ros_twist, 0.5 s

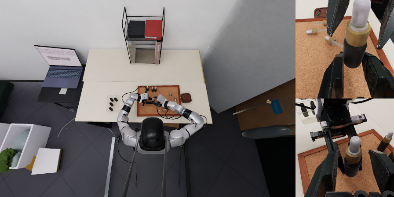R 302 -9 146, 42 82 -40, 90 -43 4, 40. L 303 -2 108, -8 -93 -37, -100 8 1, 22. Camera -28 23 1045, 36 2 -93, 1 -100 -1

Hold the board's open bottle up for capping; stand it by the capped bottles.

right_twist: {linear: {x: -0.002, y: 0.005, z: 0.001}, angular: {x: -0.06, y: 0.06, z: 0.74}}
right_gripper: {position: 0.041}
left_twist: {linear: {x: 0.000, y: 0.000, z: -0.001}, angular: {x: 0.00, y: 0.00, z: 0.00}}
left_gripper: {position: 0.000}
